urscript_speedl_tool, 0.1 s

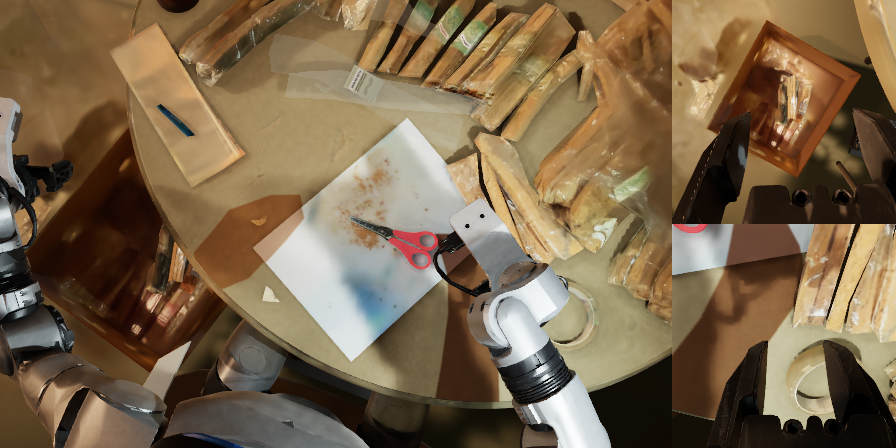R 217 779 76, 10 98 19, 82 -19 54, 37. L -398 782 228, 3 85 52, 100 0 -5, 68. Camera 858, 0 98 19, 100 0 0

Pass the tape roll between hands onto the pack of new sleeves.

speedl(in_tool([-0.135, 0.128, -0.002, -0.20, 0.63, 1.00]), a=5) # right
rq_move(145) # right
speedl(in_tool([0.000, 0.000, 0.000, 0.00, 0.00, 0.00]), a=5) # left
rq_move(49) # left
